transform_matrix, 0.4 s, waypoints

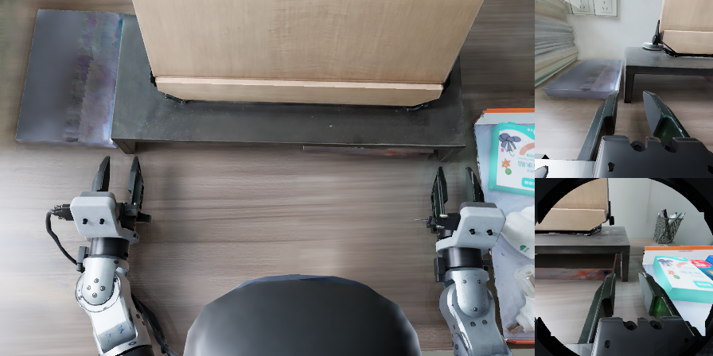R 284 -224 38, 99 -3 -10, -3 -100 0, 32. L 290 232 41, 100 -2 -9, -2 -100 2, 33. Camera 106 29 712, 24 0 -97, 2 -100 0
right matrix: 0.105 -0.027 0.994 0.284 -0.002 -1.000 -0.027 -0.224 0.994 0.000 -0.105 0.038; gripper: 0.032
left matrix: 0.093 -0.022 0.995 0.290 0.013 -1.000 -0.023 0.232 0.996 0.015 -0.093 0.041; gripper: 0.033

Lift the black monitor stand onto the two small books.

right matrix: 0.103 -0.027 0.994 0.361 -0.003 -1.000 -0.027 -0.223 0.995 -0.001 -0.103 0.039; gripper: 0.033
left matrix: 0.100 -0.029 0.995 0.369 0.016 -0.999 -0.030 0.231 0.995 0.019 -0.100 0.036
